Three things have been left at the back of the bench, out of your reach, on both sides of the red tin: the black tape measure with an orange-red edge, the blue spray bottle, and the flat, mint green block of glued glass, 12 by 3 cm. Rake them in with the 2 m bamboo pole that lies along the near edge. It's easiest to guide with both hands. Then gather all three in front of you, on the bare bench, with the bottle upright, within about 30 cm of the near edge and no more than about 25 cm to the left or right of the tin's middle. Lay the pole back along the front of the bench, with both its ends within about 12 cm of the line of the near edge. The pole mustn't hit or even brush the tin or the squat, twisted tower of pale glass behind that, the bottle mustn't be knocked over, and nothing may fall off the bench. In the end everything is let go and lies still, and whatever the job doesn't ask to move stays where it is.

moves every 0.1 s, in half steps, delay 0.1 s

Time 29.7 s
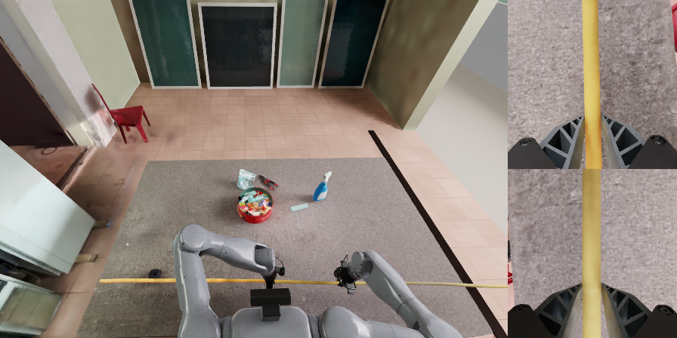C547 R607801344480598500502500600014e638709274 L529801345523597498497499400014e447698344

R485486512500494498490 L482490504502494500490
R483490512500494498490 L482494502502494500490e497468494
R477490514500492498490 L478496500502492500490e497462492
R474488519502490498490 L474494503502492500490
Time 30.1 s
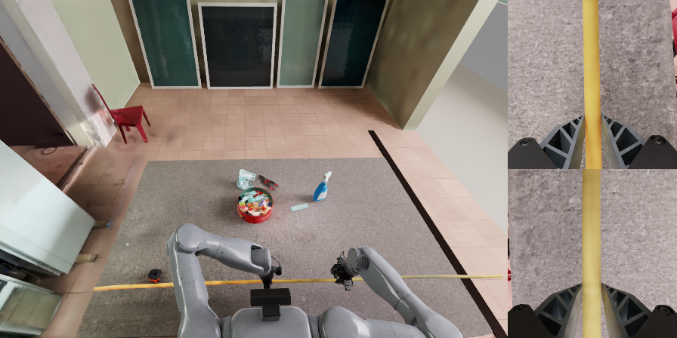C547 R604798346481598499498500600014e638709277 L525800344524597500502499400014e444695343

R474488519502490498490 L474496503502492500490
R476490517502490498490 L476496501502492500490
R476490517500490498490 L476496501502492498490
R483492512500494498490 L482498502e491480491
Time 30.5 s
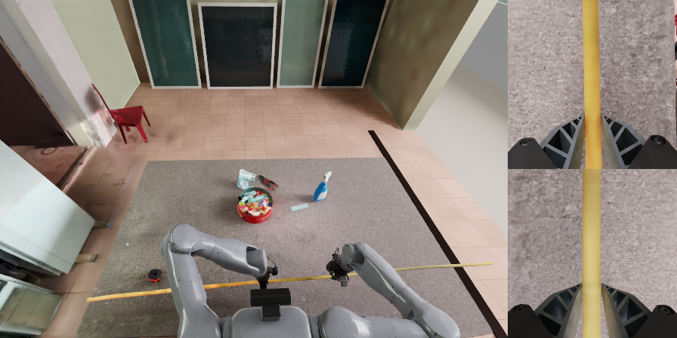C547 R599796350483599499492500600014e638709282 L520799343525597501507500400014e441692340

R481496512500494498490 L482500502502494500490e495480492
R477496514500492498490 L478500502502494500490
R474496517502492498490 L476502501500492498490
R476496519502492498490 L478502500502492498490
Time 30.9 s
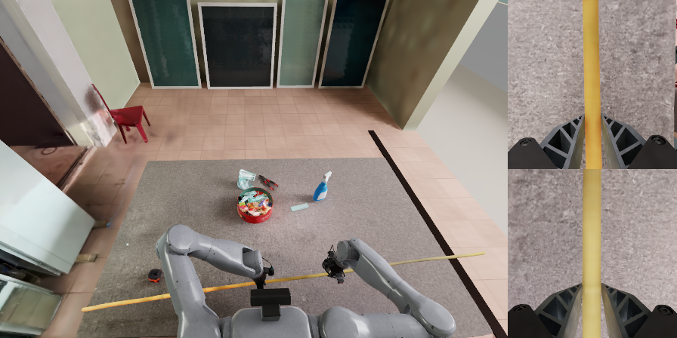C547 R596795352484599498488500599014e638709287 L517799343526596502511499401014e438690339

R474496519502490498490 L478502498502492498490
R474496519500490496490 L478502498502492498490
R479496514500492498490 L482502500500494500490
R481496514502492498490 L482500502502494500490
